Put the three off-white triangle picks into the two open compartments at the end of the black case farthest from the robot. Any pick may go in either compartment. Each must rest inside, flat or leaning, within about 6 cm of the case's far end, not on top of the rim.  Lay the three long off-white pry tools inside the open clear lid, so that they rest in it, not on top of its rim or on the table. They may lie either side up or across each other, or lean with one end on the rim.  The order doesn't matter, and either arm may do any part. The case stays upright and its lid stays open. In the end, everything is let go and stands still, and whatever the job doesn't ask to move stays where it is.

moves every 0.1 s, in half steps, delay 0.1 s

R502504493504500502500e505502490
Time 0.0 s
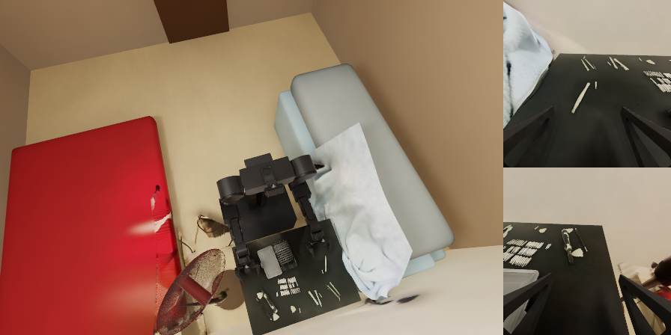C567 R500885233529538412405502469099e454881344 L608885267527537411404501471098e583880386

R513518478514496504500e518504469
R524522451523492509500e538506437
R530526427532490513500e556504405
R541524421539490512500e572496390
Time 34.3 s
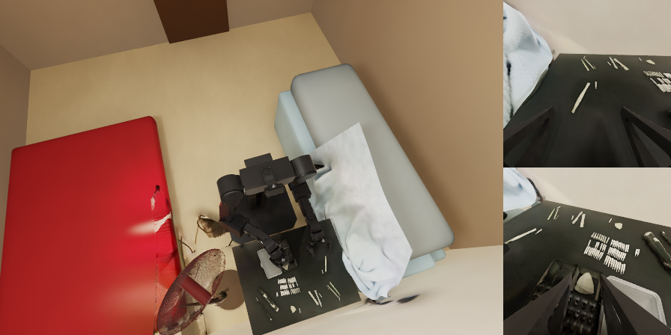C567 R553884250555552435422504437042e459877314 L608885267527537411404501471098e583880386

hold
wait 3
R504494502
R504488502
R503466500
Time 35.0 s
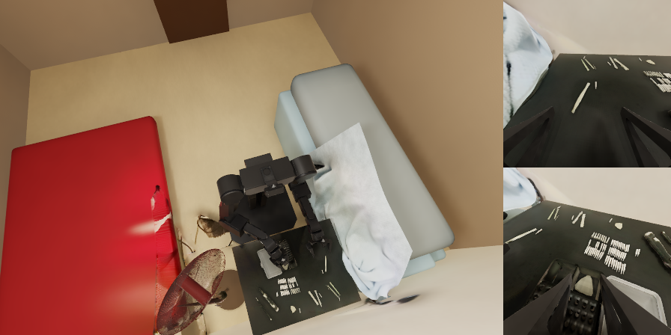C567 R553884250555552435422504437042e459877314 L608885267527537411404501471098e583880386

R502448499
R505422496495498497500
R508404491493498495500
R508424488492500494500
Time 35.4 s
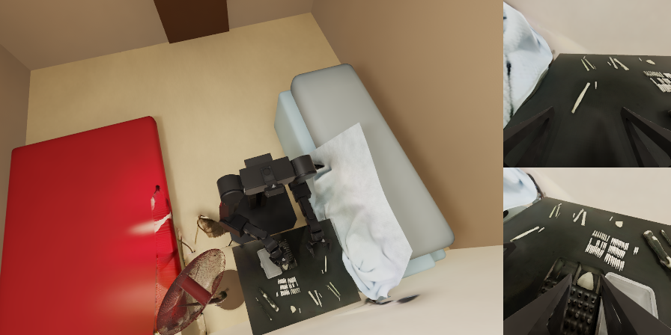C567 R552882252554557438423504437042e459876313 L608885267527537411404501471098e583880386

R505452490492500494500
R502480496
R502482496
R502482496
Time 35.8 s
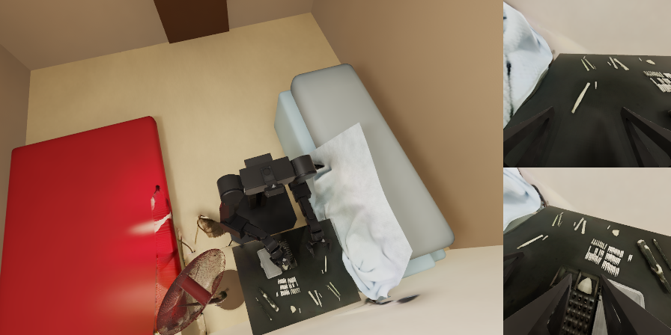C567 R553874251555554436423503436042e460875310 L608885267527537411404501471098e583880386

R502484496
R502488499
R502490499
R502492499
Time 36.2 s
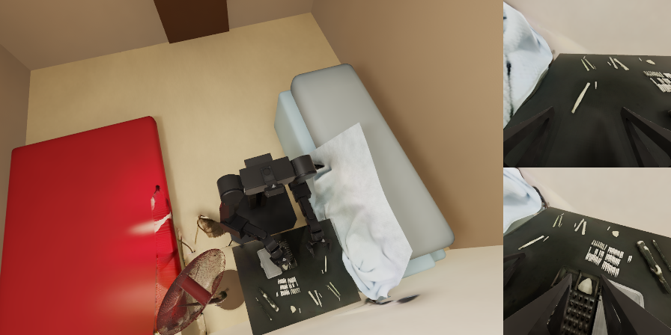C567 R553873251555554436423503436042e460875310 L608885267527537411404501471098e583880386

R502494496
R502496496
hold
hold
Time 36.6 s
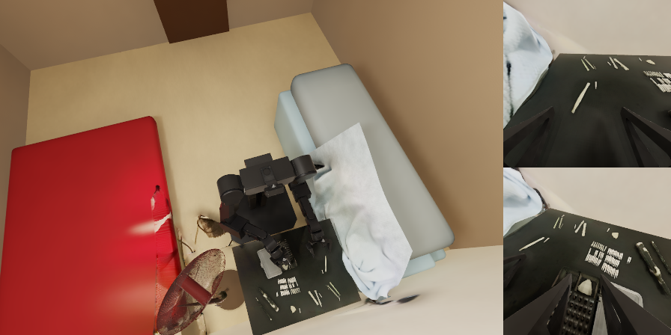C567 R553872251555553436423503436042e461875310 L608885267527537411404501471098e583880386

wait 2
R505508475505502503500
R508516451508504506500
R512518424509506508500
R508528420515506511500
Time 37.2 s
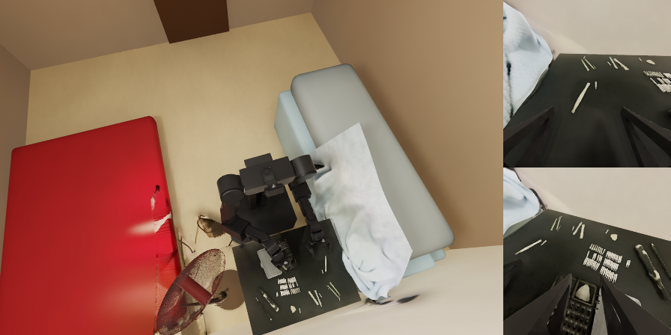C567 R554872245554555436422504437042e463874306 L608885267527537411404501471098e583880386

R505534420516506513500
R500526445509506508500
R500526448509506508500
R505534444513506510500
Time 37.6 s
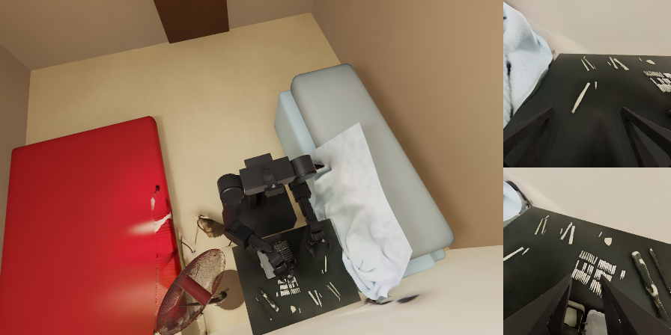C567 R556874232549562439420503440042e468869296 L608885267527537411404501471098e583880386

R508532423515508511500
R504516442508506506500
R500524448509504508500
R502538443516504510500
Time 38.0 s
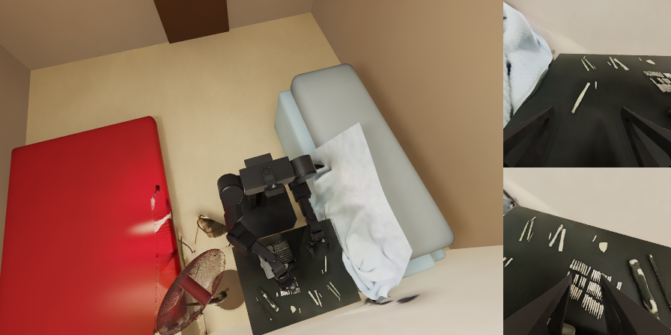C567 R558876222545567441419503442042e473865290 L608885267527537411404501471098e583880386

R504538424517508511500e545464457
R502516441509506508500e532474470
R501524449511506507500
R500540445513506510500
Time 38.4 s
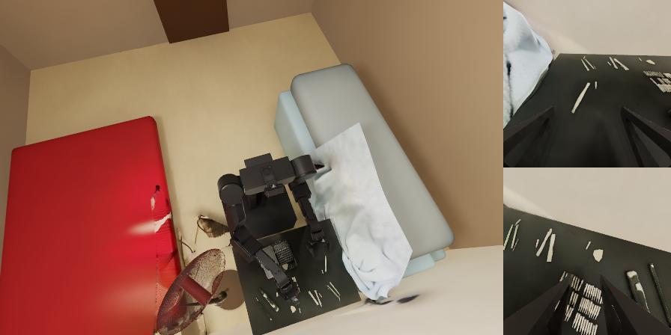C567 R560879210541573445417504444042e480858282 L608885267527537411404501471098e583880386

R499540430515508511500
R499520446508506506500
R499528462511506507500
R497546474515504508500
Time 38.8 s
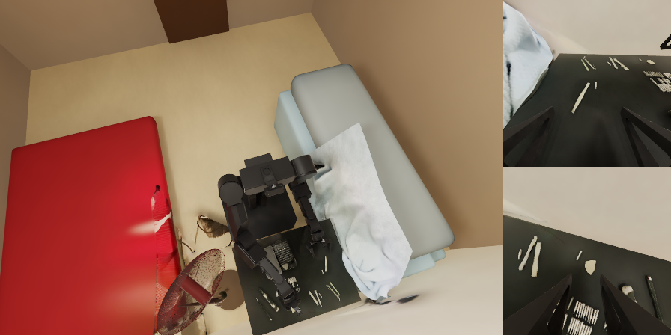C567 R561882199535578448416502446042e486851275 L608885267527537411404501471098e583880386

R497548474515506508500
R495530473511506507500
R494520484508504504500
R493526495505502503500
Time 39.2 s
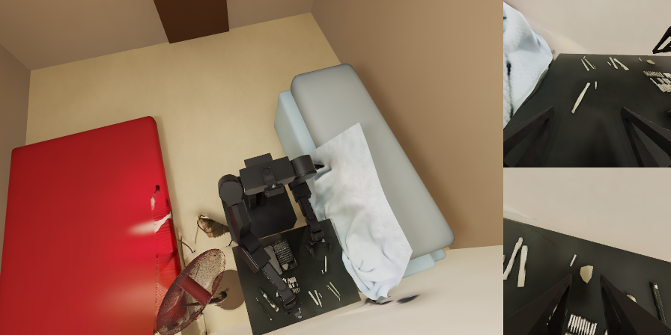C567 R562887195531582453415502448042e491845272 L608885267527537411404501471098e583880386

R493530501e499492496
R494532502
R490526498
R487524498
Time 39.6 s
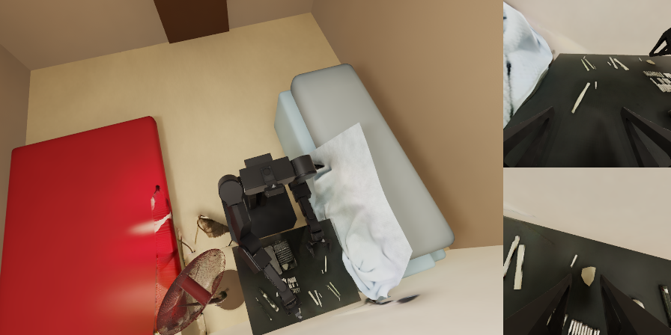C567 R563891195532583454415504448042e492843271 L608885267527537411404501471098e583880386

R489526499
R492522499
R493518501
R497510503
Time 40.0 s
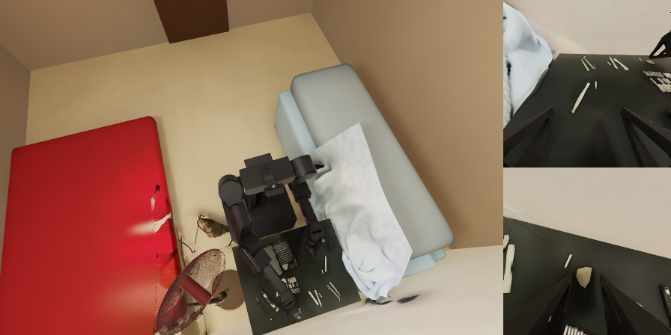C567 R561893194531583454414503449042e492843271 L608885267527537411404501471098e583880386

R498506501
R498506501
R498504501
R498504501
R498504501
R498504501
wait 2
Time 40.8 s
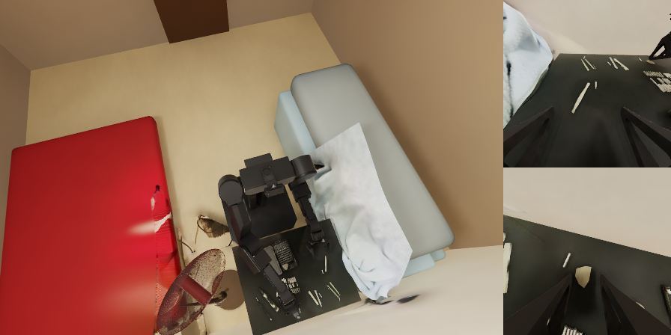C567 R561894194530584454414503449042e492843271 L608885267527537411404501471098e583880386

hold
R505508503
R510514505
R508516506
R503512503
R497510497
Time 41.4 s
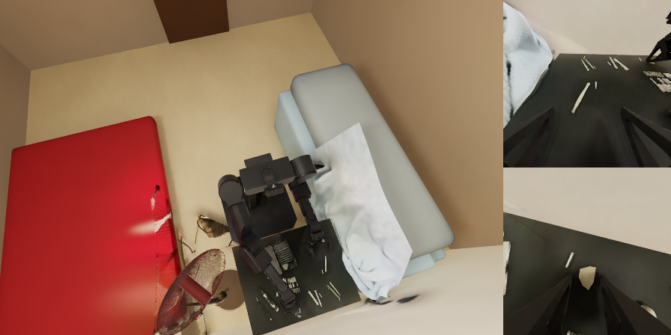C567 R562896195530584454414503449042e493843271 L608885267527537411404501471098e583880386

R497512497
R499510498
R498514501
R497514503503502500495
